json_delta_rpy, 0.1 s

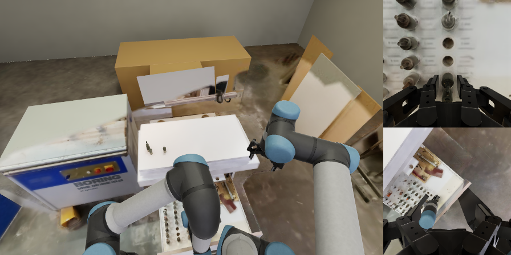R 327 -301 313, -3 0 -100, -64 -77 2, 85. L 244 -112 -239, 0 0 -100, 17 -98 0, 30. Camera -102 -1 987, 69 -1 -73, -1 -100 0

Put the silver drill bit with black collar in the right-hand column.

{"left": {"position": {"x": 1.0, "y": 0.8, "z": 18.9}}}
